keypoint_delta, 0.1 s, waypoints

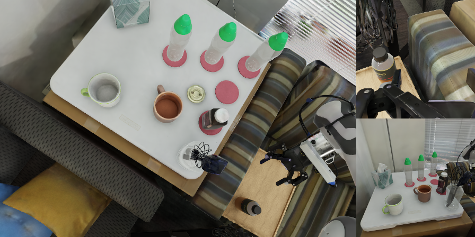R 439 840 -40, -65 58 -48, -60 -1 80, 88. Camera 852, 14 97 17, 99 -14 0

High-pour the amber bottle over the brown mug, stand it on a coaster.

R506523490518499493507501472
